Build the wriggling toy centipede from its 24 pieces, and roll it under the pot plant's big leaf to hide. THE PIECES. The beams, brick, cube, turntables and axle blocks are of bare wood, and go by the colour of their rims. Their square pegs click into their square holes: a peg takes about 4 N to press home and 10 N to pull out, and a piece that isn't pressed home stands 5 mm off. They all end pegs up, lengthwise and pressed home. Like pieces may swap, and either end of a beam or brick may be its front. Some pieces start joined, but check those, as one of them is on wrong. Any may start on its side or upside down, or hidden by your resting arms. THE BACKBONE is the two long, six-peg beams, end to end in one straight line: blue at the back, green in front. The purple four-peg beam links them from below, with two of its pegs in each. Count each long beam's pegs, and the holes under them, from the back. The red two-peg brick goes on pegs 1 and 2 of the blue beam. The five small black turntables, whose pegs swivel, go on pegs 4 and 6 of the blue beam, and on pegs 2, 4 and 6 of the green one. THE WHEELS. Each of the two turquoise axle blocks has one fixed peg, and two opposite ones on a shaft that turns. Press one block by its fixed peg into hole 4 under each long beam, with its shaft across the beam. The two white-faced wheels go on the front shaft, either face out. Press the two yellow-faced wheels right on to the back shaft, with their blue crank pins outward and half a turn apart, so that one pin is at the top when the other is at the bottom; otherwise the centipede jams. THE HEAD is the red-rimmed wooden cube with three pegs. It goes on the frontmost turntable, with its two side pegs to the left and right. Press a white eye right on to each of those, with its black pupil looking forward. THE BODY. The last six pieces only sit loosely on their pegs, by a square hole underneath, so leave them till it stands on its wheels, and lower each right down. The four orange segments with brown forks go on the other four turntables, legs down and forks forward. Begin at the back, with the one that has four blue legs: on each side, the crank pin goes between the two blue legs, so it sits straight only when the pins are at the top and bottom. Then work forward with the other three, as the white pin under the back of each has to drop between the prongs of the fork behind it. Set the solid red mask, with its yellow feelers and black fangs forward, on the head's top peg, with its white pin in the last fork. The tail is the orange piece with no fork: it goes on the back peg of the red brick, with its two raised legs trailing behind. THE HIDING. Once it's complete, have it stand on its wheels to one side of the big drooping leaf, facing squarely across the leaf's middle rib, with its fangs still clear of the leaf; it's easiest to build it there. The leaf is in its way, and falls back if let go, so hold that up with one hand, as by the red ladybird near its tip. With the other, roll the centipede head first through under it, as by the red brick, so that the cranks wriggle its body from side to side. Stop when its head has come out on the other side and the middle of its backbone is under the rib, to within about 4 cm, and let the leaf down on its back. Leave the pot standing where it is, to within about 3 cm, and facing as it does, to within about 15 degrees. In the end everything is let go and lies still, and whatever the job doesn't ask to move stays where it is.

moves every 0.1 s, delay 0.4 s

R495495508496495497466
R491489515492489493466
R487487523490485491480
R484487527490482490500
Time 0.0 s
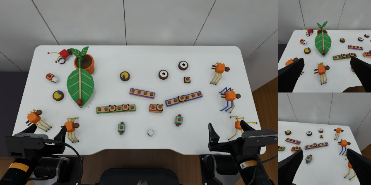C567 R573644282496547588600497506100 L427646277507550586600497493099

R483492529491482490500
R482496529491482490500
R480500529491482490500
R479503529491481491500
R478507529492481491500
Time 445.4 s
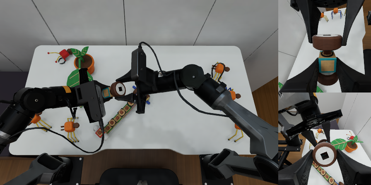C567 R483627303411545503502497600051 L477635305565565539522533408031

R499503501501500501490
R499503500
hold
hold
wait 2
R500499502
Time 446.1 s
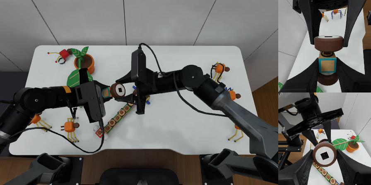C567 R483628303411545502502499600051 L477635305565565539522533408031

hold
hold
hold
R501498500
R503498500
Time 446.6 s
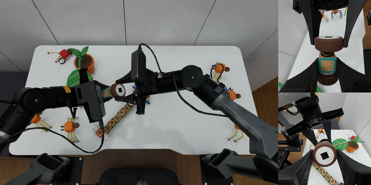C567 R483628303411545502502498600051 L477635305565565539522533408031

R504496500
R505495501501499499490
R505493500
R506492501
R505492500
R504494500
R503494500
R503494500
R503494500
R503494500
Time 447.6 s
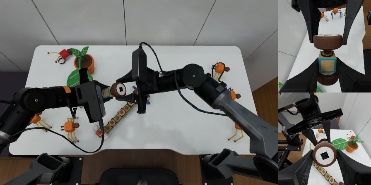C567 R484628303411545502501498600051 L477635305565565539522533408031

R503494500
R503495500
R502496499
R501498499
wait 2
R499499500500501500490
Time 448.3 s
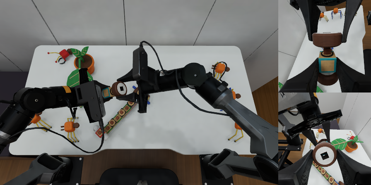C567 R485626303411545502501497600051 L477635305565565539522533408031

R498500499500502499490
R498500499
hold
R498499500
R498498500
R499498500
hold
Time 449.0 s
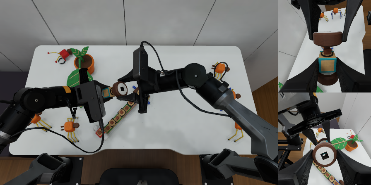C567 R485627303412547503502499600051 L477635305565565539522533408031

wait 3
R498500500
R497500500
R498501500
hold
R499502501
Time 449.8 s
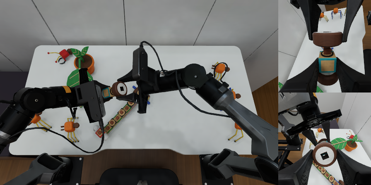C567 R485626303411546503502497600051 L477635305565565539522533408031

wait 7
R498503500
R497505500499499500490
R497504500
R498503500
hold
hold
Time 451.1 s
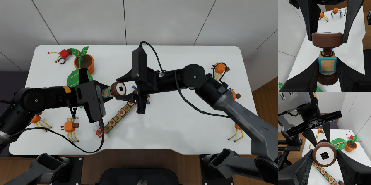C567 R484626303411546504503497600051 L477635305565565539522533408031

hold
hold
hold
hold
hold
R500502500
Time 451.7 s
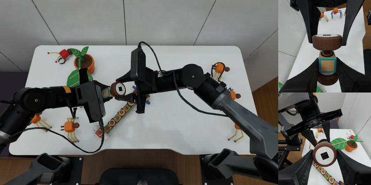C567 R483627303411546503502497600051 L477635305565565539522533408031

R499503500
R499504500
R499504500
R499504500
R499504500
R499504500
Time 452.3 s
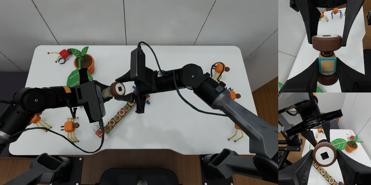C567 R483627303411546503502497600051 L477635305565565539522533408031

R499505501
R498505501
R498505501
R498506501
R498506500
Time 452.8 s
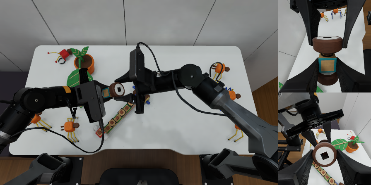C567 R482627303411546502501497600051 L477635306565565540522533408031

R499505500
R499505500 L502499499
R500505500 L502499499
R500505500 L502499499
R499505500 L501499499
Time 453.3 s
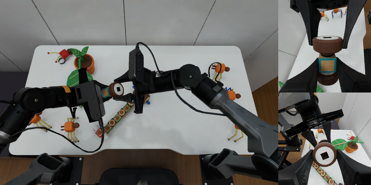C567 R482628304411546503501497600051 L476635306564566540523534409031

R499505500 L502499499
R500505500 L502499499
R500505500 L501499499
R500505500 L501499499
R500505500 L501499499
R500505500 L501499499
R499505500 L502498499
R500504500 L501498499
R500503500 L501498500
R500503500 L502498499
R500503500 L502498499
R500503500 L502498499
R500503500 L502498500
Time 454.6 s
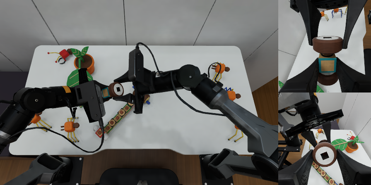C567 R482628303411546503502497600051 L476636306564566540522533408031

R500503500 L502498500
R500503500 L501498500
R500503500 L502497500
L502497500
L502497500
L502497500
L502497500
R503498500 L502497500
R506495500 L502496500
R507493500 L502496500
R507494500 L502497500
R508492499 L501497500
R509490500 L501497501
R511488500 L500497501
R511486500 L500497501
R509486500 L499497502
R507486500 L499498502
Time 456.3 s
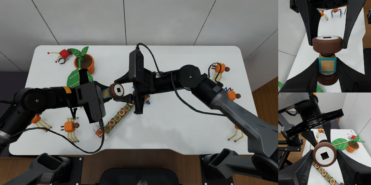C567 R482629303411546502502499600051 L476636305564566539522533408031

R505485500 L499498502
R505485500503500502490 L499499502
R505485500503500502490 L498499502
R505485500503500502490 L498499502
R505485500 L499499502
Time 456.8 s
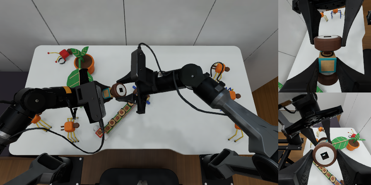C567 R484629303412548501502500600051 L477635305565565539522533408031

R505485499 L499499502
R504487499 L498499502
R502491500 L498499502
R502495500 L498499502
R502495501 L498499502
R501496501 L498499502
R501496500 L498499502
R501496500 L498499502
